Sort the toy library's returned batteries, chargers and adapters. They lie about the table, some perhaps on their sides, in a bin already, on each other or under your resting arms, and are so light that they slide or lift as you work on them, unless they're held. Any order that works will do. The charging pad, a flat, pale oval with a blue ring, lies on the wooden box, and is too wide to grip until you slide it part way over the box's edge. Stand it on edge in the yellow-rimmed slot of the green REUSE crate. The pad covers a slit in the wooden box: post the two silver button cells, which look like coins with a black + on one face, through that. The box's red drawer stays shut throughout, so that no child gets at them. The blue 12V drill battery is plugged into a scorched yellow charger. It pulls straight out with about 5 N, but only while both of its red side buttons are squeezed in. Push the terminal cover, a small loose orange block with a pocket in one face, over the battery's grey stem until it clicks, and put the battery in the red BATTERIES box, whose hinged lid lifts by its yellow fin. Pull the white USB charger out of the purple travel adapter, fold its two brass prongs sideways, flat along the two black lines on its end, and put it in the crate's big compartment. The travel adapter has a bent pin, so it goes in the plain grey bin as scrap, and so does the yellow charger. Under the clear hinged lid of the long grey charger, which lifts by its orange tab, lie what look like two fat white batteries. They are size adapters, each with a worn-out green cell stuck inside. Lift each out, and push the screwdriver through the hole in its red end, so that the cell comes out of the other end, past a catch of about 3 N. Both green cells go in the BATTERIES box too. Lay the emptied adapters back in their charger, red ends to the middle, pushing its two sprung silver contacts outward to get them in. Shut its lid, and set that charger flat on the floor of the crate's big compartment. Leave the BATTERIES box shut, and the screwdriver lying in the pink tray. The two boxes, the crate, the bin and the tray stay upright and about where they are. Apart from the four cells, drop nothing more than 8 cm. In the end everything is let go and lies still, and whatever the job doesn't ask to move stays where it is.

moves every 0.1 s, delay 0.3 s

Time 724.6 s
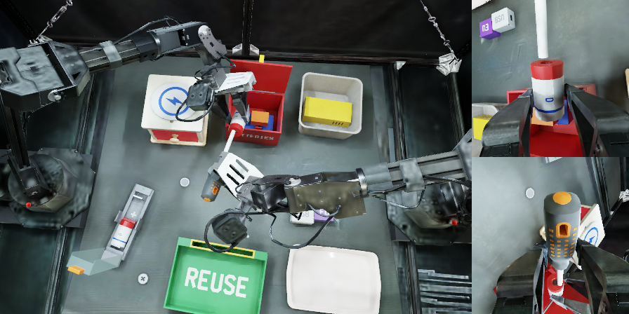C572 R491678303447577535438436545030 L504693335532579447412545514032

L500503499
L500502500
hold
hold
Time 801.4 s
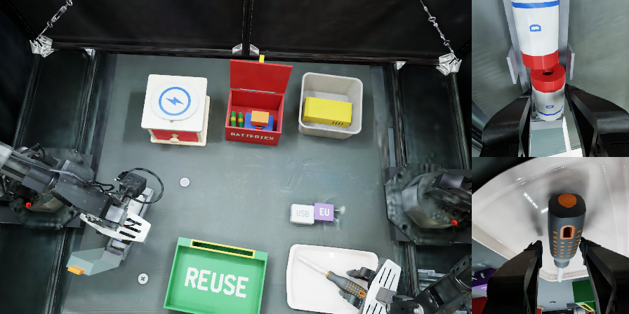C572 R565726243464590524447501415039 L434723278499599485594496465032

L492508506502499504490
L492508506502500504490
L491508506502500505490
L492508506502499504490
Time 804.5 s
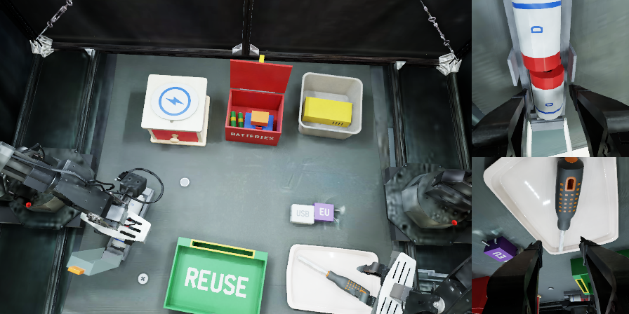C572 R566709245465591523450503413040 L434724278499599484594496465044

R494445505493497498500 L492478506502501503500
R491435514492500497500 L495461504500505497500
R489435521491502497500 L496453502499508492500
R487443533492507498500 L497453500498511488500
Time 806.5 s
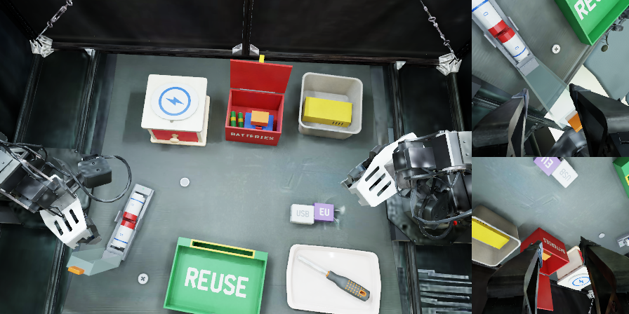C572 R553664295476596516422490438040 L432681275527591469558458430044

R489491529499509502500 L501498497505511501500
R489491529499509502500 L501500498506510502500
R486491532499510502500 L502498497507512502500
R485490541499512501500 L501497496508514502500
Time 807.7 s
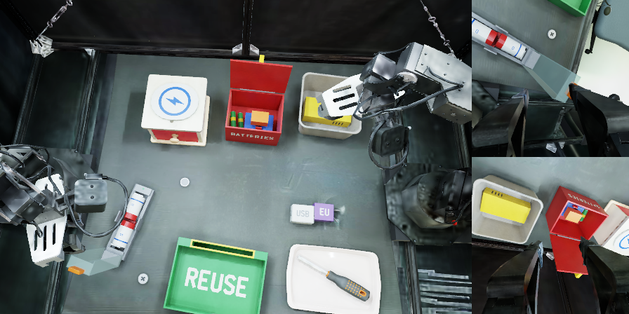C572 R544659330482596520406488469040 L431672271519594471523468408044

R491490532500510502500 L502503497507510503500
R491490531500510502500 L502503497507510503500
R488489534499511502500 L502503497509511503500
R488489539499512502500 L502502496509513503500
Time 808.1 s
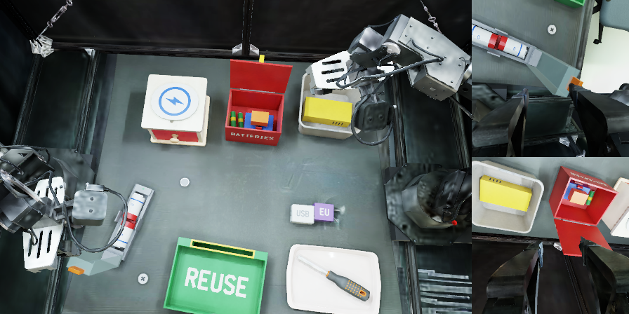C572 R541658341484596522403489480040 L431671269515596475510473404044

R492490531500509502500 L502503497508510503500
R493492526500508502500 L503503498507508503500
R492493523500507502500 L502504498507507503500
R493493523500507501500 L502504498506507502500
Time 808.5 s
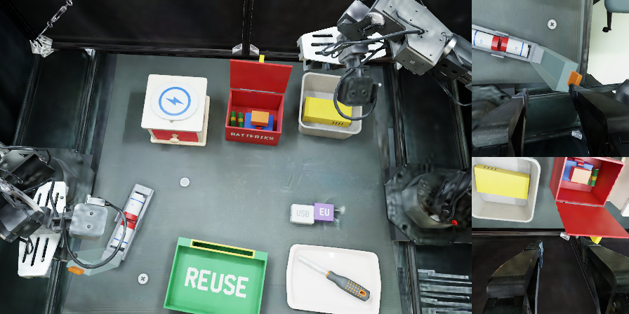C572 R539656353487597522401488491040 L431669268511597479498479402044

R495493520500506501500 L503505498506506502500
R496493516500505502500 L503505498506505502500
R497493514501504502500 L503505499505504502500
R497493513501504502500 L502505499505504502500
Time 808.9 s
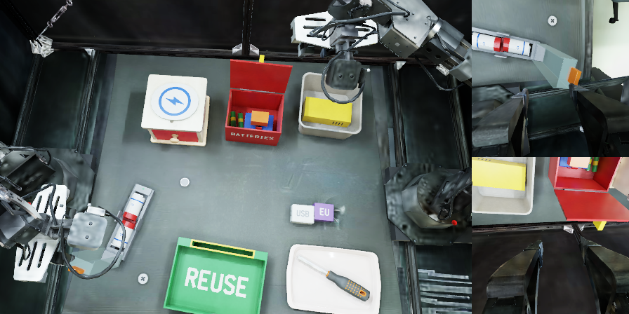C572 R537657360489597522401489499040 L431669267509598482491483402044

R498493512501504502500 L503505499505504502500
R497492512501504502500 L503506499505504503500
R498492513501504502500 L503505498505504502500
R499492510501503502500 L504505499504502502500
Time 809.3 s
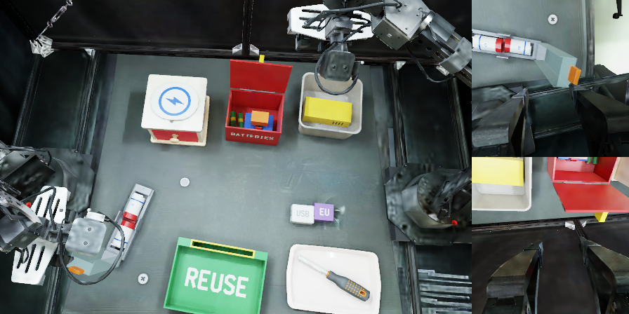C572 R536657364490597522401489502040 L431668266508598484487485402044

R500492506501502502500 L503506499504502502500
R500492504 L504506500503501502500
R500492504 L503506499503501502500
R500492504 L503505500503501502500
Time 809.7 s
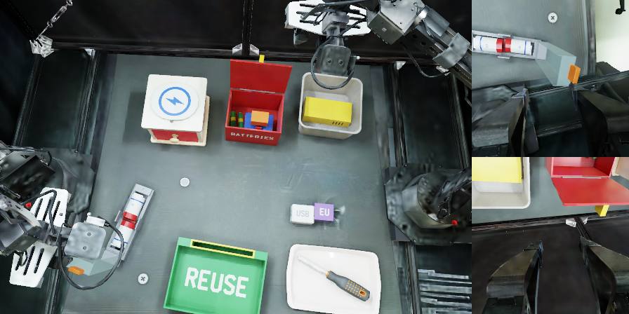C572 R535657366490597522401489505040 L431668266507599485484487402044

R500492504 L504506500503500502500
R500492504 L503506500503500502500
R500492504 L504505500503500501500
R500492504 L504505500503500501500
R500492504501502502500 L504506499503500502500
R500492504 L503505499503501502500
R500492504 L503505499503500502500
R500491504502501502500 L503506500503500502500
R500492504 L503506500503500502500
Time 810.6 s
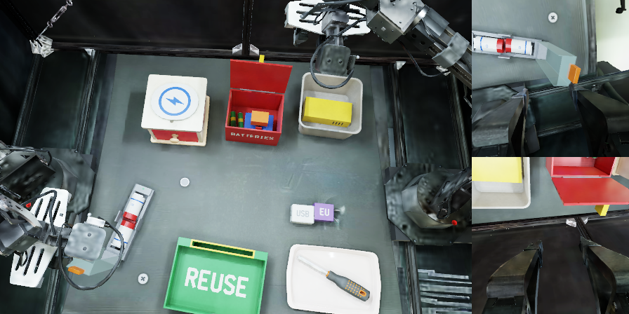C572 R535657366491597521401489505040 L431668266507599486483487402044

R500492503 L503506500503500502500
R500492503 L504506500503500502500
R500492502 L504506500503500502500
R500492503 L503506500503500502500
R501492503 L503506500503500502500
R501491503 L503506500503500502500
R500492503 L503506500503500502500
R500492502 L503506500503500502500
R500492503 L504506500503500502500
R500492503 L503506500503500502500
R500492503 L503504500
R500492503 L503504500
R498504512499503500500 L502503498504505501500
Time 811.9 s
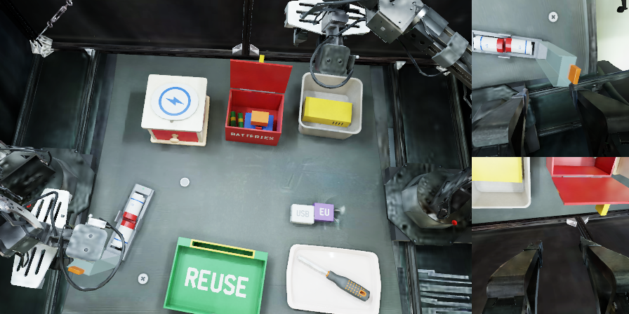C572 R535657367491597522401490505040 L431669266506599486484488402044

R496516520497505497500 L502501497507510502500
R495529525495507494500 L501500496509514502500
R497519517497505496500 L501501497507509502500
R495520512497503497500 L501501497507509502500
R492526510496502496500 L501500497508512502500
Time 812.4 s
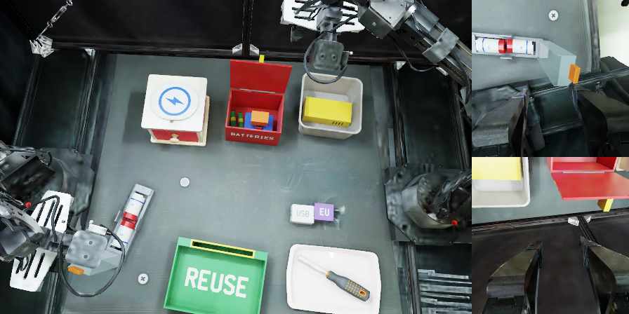C572 R534661371494598520401492509040 L431668265505599490477491403044

R490532510495502494500 L500500496508514502500
R480525508496502495500 L500499495510515502500
R470516505497501497500 L500499494511517502500
R473507502 L501500495509513502500
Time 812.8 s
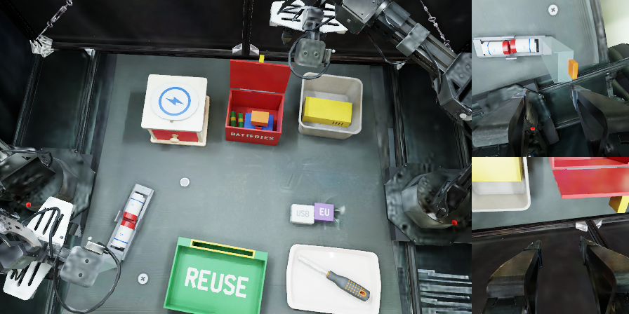C572 R532671375501599515401499513040 L431667263503600496464497407044

R468501497 L500500496509514502500
R463496497 L501498496510516502500
R472495496 L501499496509513502500
R486495496 L500499495509513502500
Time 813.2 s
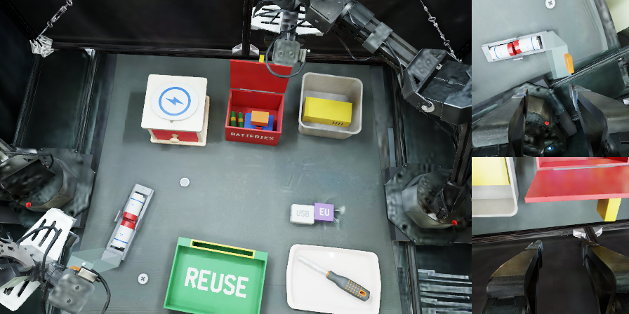C572 R524678379505599511401504515040 L430666261502600505448505415044

R495494498 L501498494510516502500
R499493499 L500498493512520503500
R499494499 L500497493513520502500
R499494499 L501497494513520502500
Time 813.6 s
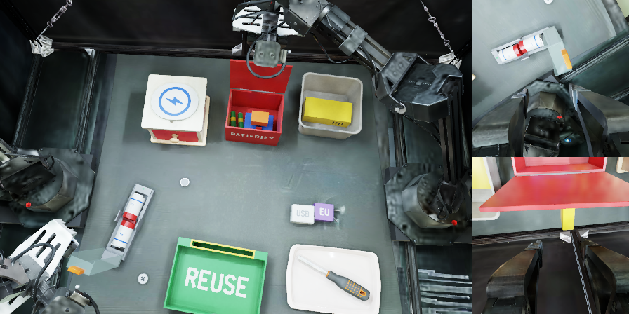C572 R516679378505599510401504514040 L430665258502599513434511426044

R499494499 L500497494513520502500
R499494499 L500496494513520502500
R499494499 L500496493513520502500
R499494499 L501497493513519502500
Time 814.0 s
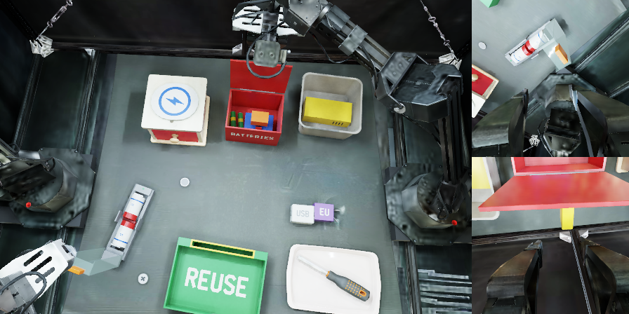C572 R516679378505599510401504514040 L429664255505597525417518447044

R499494499 L501497493513519502500
R499495499 L501497494513519502500
R499495499 L500498493514519502500
R499495499 L500501494515518503500
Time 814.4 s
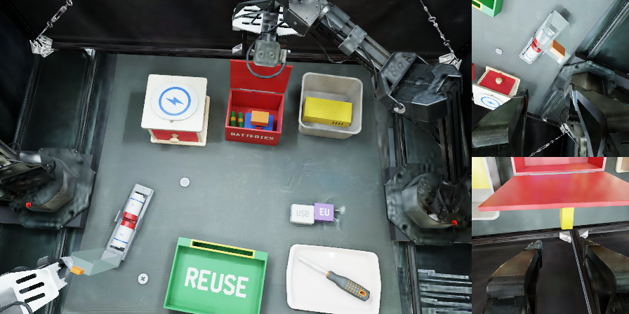C572 R516679378505599510401504514040 L427662252510593536406521472044

R499495499 L500504494516517504500
R499495499 L500507494518515505500
R500496499 L500509494519513505500
R500497499 L500513495520511505500
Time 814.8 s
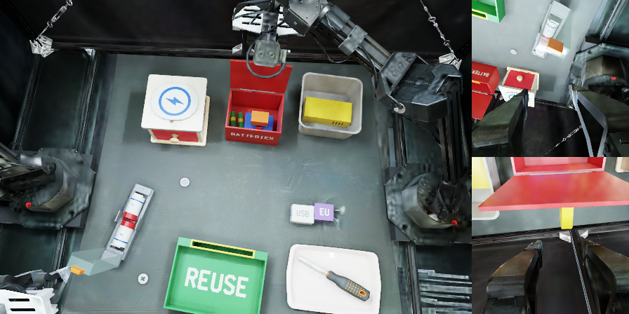C572 R515678378505599510401503514040 L426662249517587547402520498044

R500497499 L500514495521510506500
R500496499 L500516496522509506500
R500498499 L500516496521508505500
R501497499 L500511497515506503500
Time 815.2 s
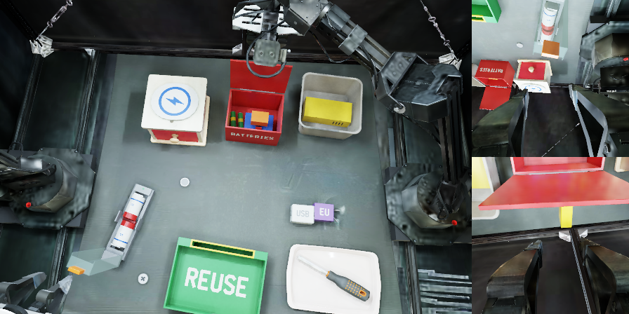C572 R515678378505599511401503514040 L425667247521576561402512518044

R500496499 L500509499510503502500
R500496499 L500508500507502502500
R500497499 L500509500507502501500
R500497499 L500509501507502501500
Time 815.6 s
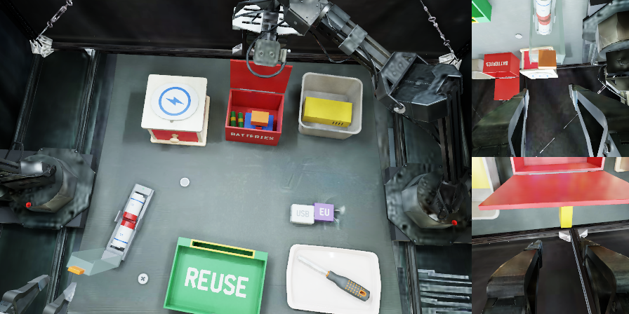C572 R515678378505599511401503514040 L425672245523564573404502528044

R500497499 L500510501507503501500
R500498499 L500510502508503502500
R500496499 L500509502507502501500
R500497499 L500505502505501501500
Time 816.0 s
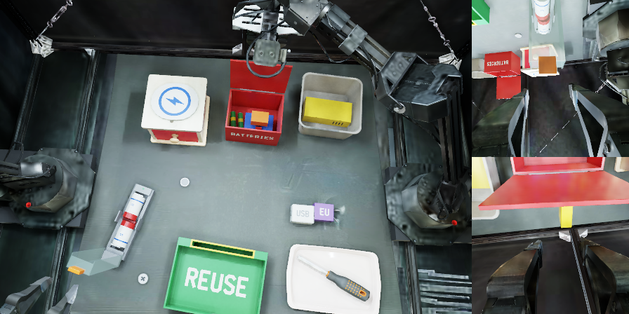C572 R515678378505599511401503514040 L424675245523561576404500529044

R500496500 L500503503504501500500
R500497499 L500502503503501500500
R500497499 L500502503
R500497499 L500502503
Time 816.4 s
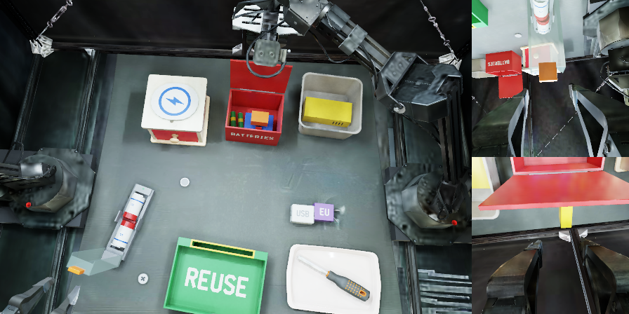C572 R515678378505599511401503514040 L424677244524559577405497531044

R500498499 L500501503503500500500
R500496499 L501501503503500500500
R500497499 L500502503503500500500
R500498499 L500501503503500500500
R500497500 L500502503503500500500
R500496499 L500501503503500500500
R500497499 L500501503503500500500
R500497499 L500501503503500500500
R500497499 L500501503503500500500
R500497499 L500501503503500500500
R500497499 L500501503503500500500
R500496500 L500501503503500500500
R499496499 L500501503503500500500
R500497499 L500501503503500500500
R500497500 L500501503
R500498499 L500501503
R500497499
R500497499
R500498499
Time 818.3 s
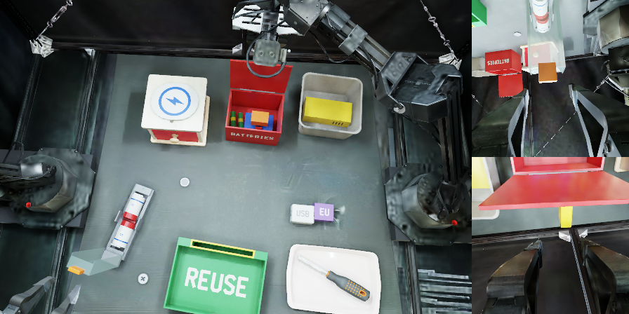C572 R515678378505599511401503514040 L424677245524557578405497531044

R500498499
R499498494496500500489 L502505503502500499500
R497497487492500501489 L504509507503500499500
R498499489493500500493 L503509506
R498504490493500500500 L504507506
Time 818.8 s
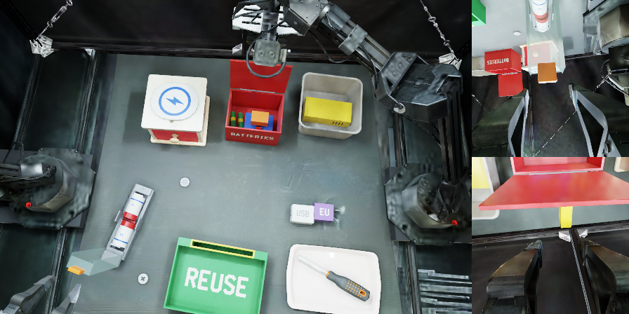C572 R515678378504599510401503514038 L424678245524556579405497531044

R498505491493500500500 L504506506
R499506491492500500500 L504505507
R500505496495501500500 L504503505
R500505496495501500500 L504502505
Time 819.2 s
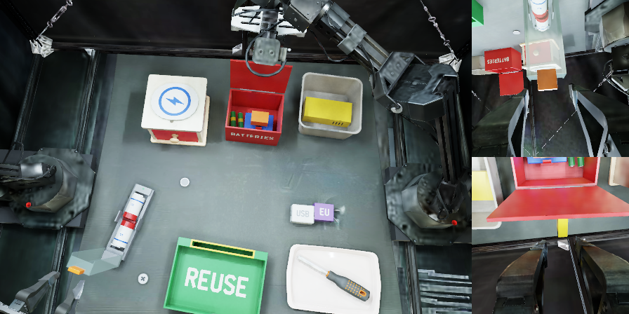C572 R514677374503600503401503514030 L425681247525554580406495533044

R500504495494501500500 L504502506
R501505494493501500500 L504502507
R501505495494501500500 L505502507
R502505499496501500500 L504500505498498499500
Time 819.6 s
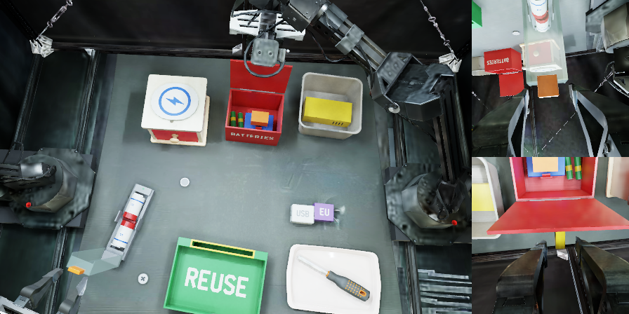C572 R513677371503600497401503513030 L425682248525553581406495533044

R502505501 L503498503498498499500
R502505502 L502498502498498499500
R502506502 L502498502498498499500
R502504502 L503498502498498499500
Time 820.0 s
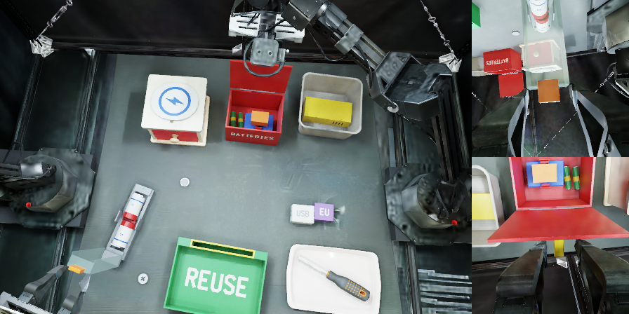C572 R513678369501600492401502513029 L426684250525553581406495533044

R502504502 L503498502498498499500
R502505502 L503498502498498499500
R502505502 L503498502498498499500
R502505502 L502498502498498499500
R502504502 L502498502498498499500
R502504502 L503498502498498499500
R502504502 L502498502498498499500
R502504502 L502498502498498499500
R502504502 L502498502498498499500
R502504502 L502498502498498499500
R502504502 L503498502498498499500
R502504502 L502498502498498499500
R502504502 L503498502498498499500
R503504503 L503498502498498499500
R502504502 L502498502498498499500
R502504502 L503498502498498499500
R502504502 L503498502498498499500
R502504502 L503498502498498499500
R503504503 L502498502498498499500
R502504502 L502498502498498499500
R501503500 L502498502
R501503500 L502498501
R501502500 L502498501
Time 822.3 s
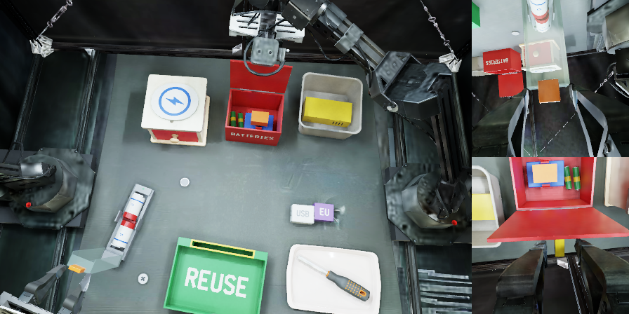C572 R513678369501600491401503514029 L426684250525553581405495532044

R501503500499500499476 L501498501498499499472
R501503500499500500476 L501498501498499499472
R501502500499500500487 L501499501498499499484
L501498501498499499494
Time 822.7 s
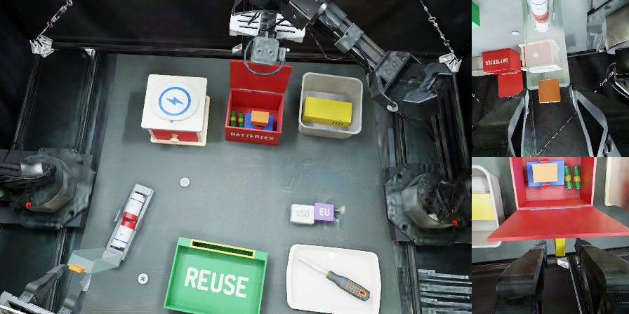C572 R513678369501600491401503514029 L426684250525553581405495532044

L501498501498499499493
L501498501498499499493
L501499501
L501499501
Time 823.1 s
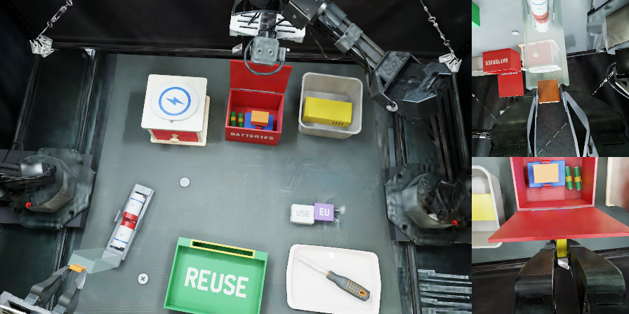C572 R513679369502599490401503514010 L426684250525553581405495532023

L501499501
L501498501
L501498501
hold
R499500493506500499491 L504497509493499501490
R500500487513500498491 L507496518487499503490
R499500481519499498491 L509497526482499506504
R498501476522499498491 L510499530479500507500
R498503476523499497491 L510501532478500507490
R499504475524499497491 L510502532478500507490
R498505475524499497491 L510506530478500507504
